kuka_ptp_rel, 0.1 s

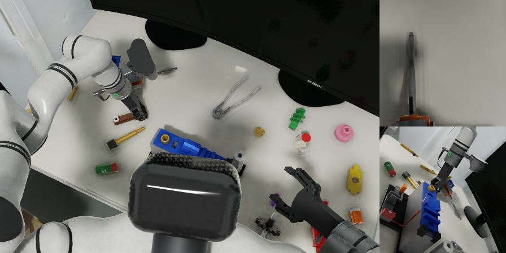R joints -49 110 -82 -115 -77 -72 42, 216 -180 191, 66 63 -41, 68 -28 68, 62. L joints -52 -102 106 41 122 69 -131, 434 175 17, 12 -22 -97, -88 -48 0, 32. Camera -44 -20 981, 42 5 -91, 13 -99 0

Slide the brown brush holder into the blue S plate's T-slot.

L: GRIP(0.0)
